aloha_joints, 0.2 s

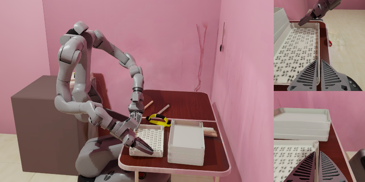R joints -103 4 39 -124 -19 -44 50, 469 -460 31, 82 0 -58, 0 -100 -1, 11. L joints 38 33 78 -112 -37 44 -21, 355 -204 29, -1 -71 -71, -100 0 0, 10. Camera 530 -1766 849, -10 93 -34, 99 10 0
[0.655, 0.567, 1.359, -1.949, -0.653, 0.775, -0.374, 0.09, -1.793, 0.066, 0.678, -2.170, -0.325, -0.767, 0.877, 0.09]

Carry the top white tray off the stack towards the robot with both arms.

[0.650, 0.569, 1.354, -1.954, -0.659, 0.782, -0.376, 0.27, -1.794, 0.065, 0.679, -2.179, -0.327, -0.775, 0.882, 0.27]
